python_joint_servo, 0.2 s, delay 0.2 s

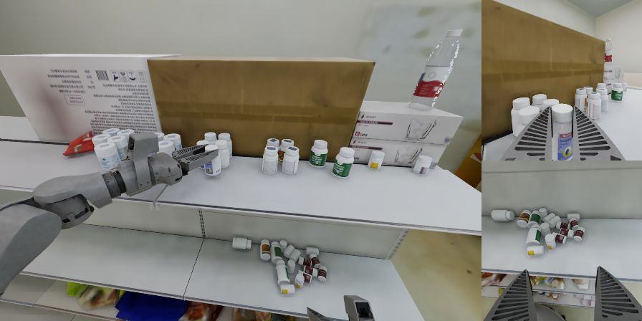R joints -100 0 6 -135 2 -44 5, 351 -258 130, 67 1 -74, -1 -100 -2, 119. L joints 60 40 -17 -132 -48 33 -30, 572 117 591, 69 -72 -4, -72 -69 0, 37. Base. Camera 59 24 855, 87 0 -50, 0 -100 0
right.servo_j([-1.740, -0.006, 0.099, -2.364, 0.041, -0.765, 0.085])
right.gripper.move(0.119)
left.servo_j([1.053, 0.692, -0.301, -2.299, -0.843, 0.572, -0.515])
left.gripper.move(0.037)
base.move(0.000, 0.000, 0.000)

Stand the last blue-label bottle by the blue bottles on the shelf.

left.servo_j([1.050, 0.686, -0.271, -2.279, -0.820, 0.544, -0.515])
left.gripper.move(0.033)
